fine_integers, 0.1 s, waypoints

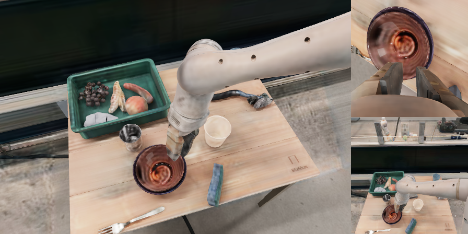R 453 70 125, -17 28 -94, 37 -87 -32, 21. Camera 188 164 736, 53 -18 -83, -32 -95 0
45260,7006,12455,-27648,-5706,1662,2087

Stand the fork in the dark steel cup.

43579,10801,13497,-27967,-9052,2473,2222
